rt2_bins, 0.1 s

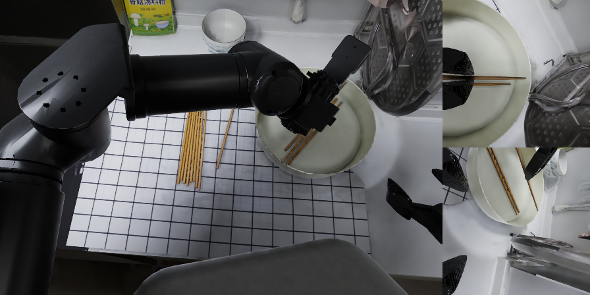R 379 -343 128, 79 21 -57, 27 -96 2, 92. L 518 -170 118, 44 -35 -83, -61 -79 0, 6. Camera 147 28 771, 37 3 -93, 8 -100 0

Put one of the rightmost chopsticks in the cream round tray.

0 128 128 128 128 128 128 0 128 128 124 128 128 128 255
